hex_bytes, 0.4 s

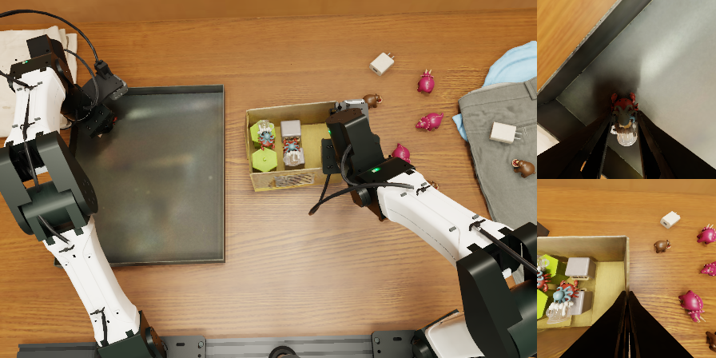R 137 809 371, -4 75 66, 100 -1 7, 4. L -368 881 451, 10 98 16, 77 3 -64, 35. Camera 898, -1 94 34, 100 1 0

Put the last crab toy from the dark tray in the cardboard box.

800800800800800800FFF9209C14CE8447DB6A7FFF
